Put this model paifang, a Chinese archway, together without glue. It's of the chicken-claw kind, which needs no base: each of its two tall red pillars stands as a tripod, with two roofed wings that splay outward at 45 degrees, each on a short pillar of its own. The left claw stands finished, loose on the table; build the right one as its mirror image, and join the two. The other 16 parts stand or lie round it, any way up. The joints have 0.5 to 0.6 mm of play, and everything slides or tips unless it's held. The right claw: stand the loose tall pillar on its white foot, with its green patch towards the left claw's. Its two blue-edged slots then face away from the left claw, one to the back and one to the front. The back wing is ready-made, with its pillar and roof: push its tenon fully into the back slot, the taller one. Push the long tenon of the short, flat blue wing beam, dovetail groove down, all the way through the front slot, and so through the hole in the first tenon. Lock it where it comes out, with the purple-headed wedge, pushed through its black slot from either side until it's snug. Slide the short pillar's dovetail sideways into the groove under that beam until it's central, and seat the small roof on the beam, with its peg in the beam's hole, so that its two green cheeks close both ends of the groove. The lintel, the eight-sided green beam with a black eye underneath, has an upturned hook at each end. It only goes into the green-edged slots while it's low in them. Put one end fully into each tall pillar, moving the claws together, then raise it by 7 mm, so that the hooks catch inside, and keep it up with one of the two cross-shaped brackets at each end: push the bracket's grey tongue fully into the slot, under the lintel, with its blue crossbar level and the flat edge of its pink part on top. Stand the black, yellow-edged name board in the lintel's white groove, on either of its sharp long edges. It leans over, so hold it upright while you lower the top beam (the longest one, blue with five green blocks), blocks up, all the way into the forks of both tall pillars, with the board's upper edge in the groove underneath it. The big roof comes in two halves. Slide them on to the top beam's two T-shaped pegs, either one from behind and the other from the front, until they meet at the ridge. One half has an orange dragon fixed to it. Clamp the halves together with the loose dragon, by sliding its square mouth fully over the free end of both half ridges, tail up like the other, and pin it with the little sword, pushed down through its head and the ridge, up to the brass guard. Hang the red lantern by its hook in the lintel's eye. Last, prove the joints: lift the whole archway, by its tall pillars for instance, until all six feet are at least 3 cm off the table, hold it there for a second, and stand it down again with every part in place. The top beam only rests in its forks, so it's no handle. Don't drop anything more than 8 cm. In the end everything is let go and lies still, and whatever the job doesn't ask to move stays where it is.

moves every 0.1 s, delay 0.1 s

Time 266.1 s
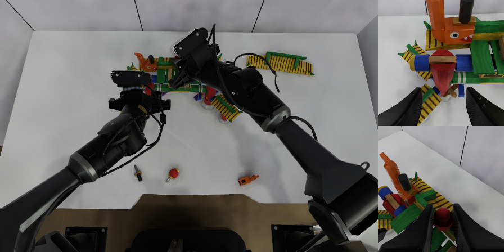C573 R493633335441554560571501570020 L473646318500571570600500500047

R502483502502502504490
R502488502501502503490
R501492502
R501496502
hold
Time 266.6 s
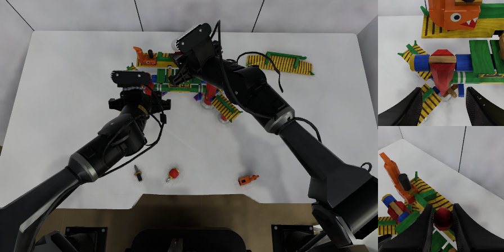C573 R493628336440551561573503569020 L473646318500571570600500500047

hold
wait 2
R502500501 L499505506500499500500
R503499501501501499490 L499510512
R503499501 L499514515
R503500501 L499514517
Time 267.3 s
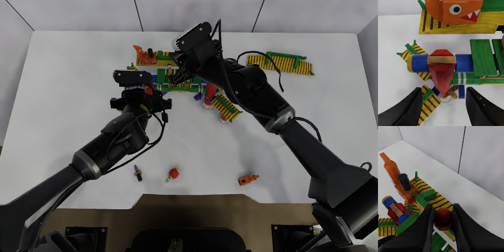C573 R494628336441551562573502568020 L473649320499572570600501501047

L500513517
L501512517
L502509515
L502507512
L502503508
